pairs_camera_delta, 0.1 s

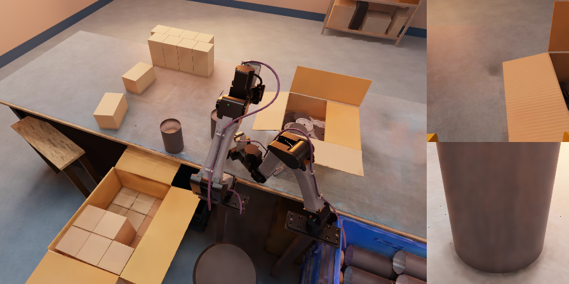R 87 1 1187, -47 -59 65, 88 -37 30, 93. L 136 -206 899, 33 -45 83, 94 27 -23, 56. Camera 975, 0 -64 -77

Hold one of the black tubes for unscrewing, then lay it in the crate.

R: position x=-14 y=-20 z=+18 rotation rx=-0.3 ry=+0.1 rz=-0.3 | L: position x=+0 y=+0 z=+0 grip=-1
